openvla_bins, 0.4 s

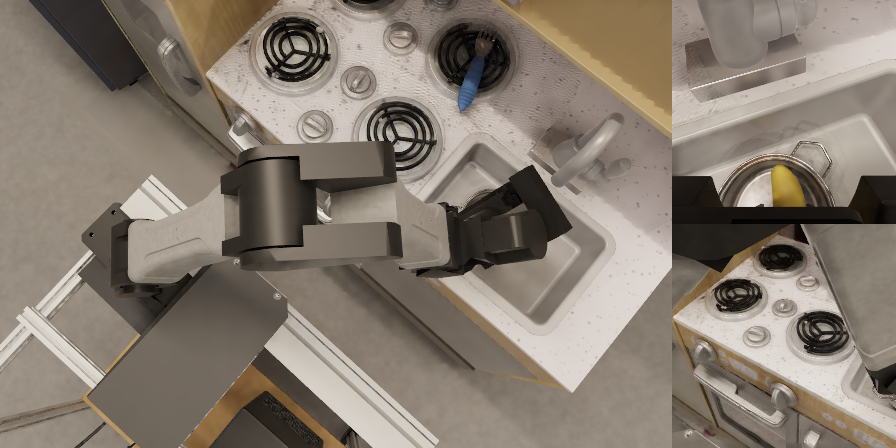R 235 6 877, 62 -24 75, 49 86 -13, 36. Camera 884, 0 -19 -98

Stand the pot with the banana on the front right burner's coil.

127 129 129 128 128 128 126
